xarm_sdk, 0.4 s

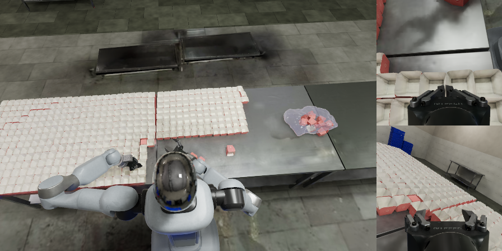R 463 69 148, 74 62 -24, 67 -65 36, 78. L 349 269 38, 12 -42 -90, -99 0 -14, 4. Camera -186 -28 1428, 52 -4 -85, -7 -100 0
right.set_servo_cartesian([462.7, 68.8, 147.9, 123.7, -64.0, 99.2])
right.set_gripper_position(655)
left.set_servo_cartesian([348.6, 269.3, 38.0, -171.3, -24.9, -93.8])
left.set_gripper_position(32)

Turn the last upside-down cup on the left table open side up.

right.set_servo_cartesian([462.7, 68.8, 147.9, 123.8, -64.0, 99.1])
right.set_gripper_position(669)
left.set_servo_cartesian([348.6, 268.8, 56.8, -171.4, -24.8, -93.8])
left.set_gripper_position(145)
